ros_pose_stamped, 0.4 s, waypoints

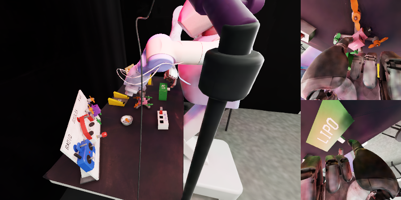R 211 -157 101, 18 1 -98, 4 -100 0, 31, tips -52 -68 199, -48 -108 199, -28 -75 101, -8 -76 93, 11 -84 84. L 416 9 51, -1 -2 -100, 19 -98 2, 28, tips -48 77 195, -47 114 194, -28 79 96, -7 80 91, 13 87 82. Camera 236 816 597, 12 -82 -55, -99 -15 0
right_pose: {position: {x: 0.2108, y: -0.1570, z: 0.1011}, orientation: {x: -0.996, y: -0.021, z: -0.089, w: 0.001}}
right_gripper: {position: 0.0314}
right_thumb: {thumb_x: -0.0524, thumb_y: -0.0682, thumb_z: 0.1994}
right_index: {index_x: -0.0481, index_y: -0.1076, index_z: 0.1994}
right_middle: {middle_x: -0.0282, middle_y: -0.0745, middle_z: 0.1008}
right_ring: {ring_x: -0.0084, ring_y: -0.0760, ring_z: 0.0928}
right_little: {little_x: 0.0113, little_y: -0.0839, little_z: 0.0837}
left_pose: {position: {x: 0.4155, y: 0.0095, z: 0.0512}, orientation: {x: 0.995, y: 0.095, z: -0.004, w: 0.009}}
left_gripper: {position: 0.0276}
left_thumb: {thumb_x: -0.0475, thumb_y: 0.0771, thumb_z: 0.1947}
left_index: {index_x: -0.0466, index_y: 0.1141, index_z: 0.1943}
left_middle: {middle_x: -0.0277, middle_y: 0.0788, middle_z: 0.0963}
left_ring: {ring_x: -0.0068, ring_y: 0.0802, ring_z: 0.0907}
left_little: {little_x: 0.0125, little_y: 0.0866, little_z: 0.0822}

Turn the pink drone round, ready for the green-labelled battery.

right_gripper: {position: 0.0335}
right_thumb: {thumb_x: -0.0523, thumb_y: -0.0684, thumb_z: 0.1993}
right_index: {index_x: -0.0480, index_y: -0.1072, index_z: 0.1993}
right_middle: {middle_x: -0.0281, middle_y: -0.0745, middle_z: 0.1009}
left_pose: {position: {x: 0.4152, y: 0.0089, z: 0.0485}, orientation: {x: 0.995, y: 0.097, z: -0.003, w: 0.010}}
left_gripper: {position: 0.0188}
